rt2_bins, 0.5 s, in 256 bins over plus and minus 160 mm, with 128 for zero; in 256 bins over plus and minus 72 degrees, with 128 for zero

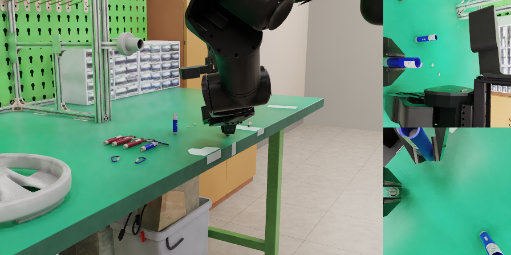R 390 -10 23, -1 0 -100, 72 -70 0, 14. L 407 70 63, 72 -59 -37, -63 -77 0, 13. Camera -173 1087 297, 51 -83 -22, -85 -53 0

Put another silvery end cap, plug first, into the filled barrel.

0 126 130 151 128 128 127 255 128 128 128 128 128 128 255
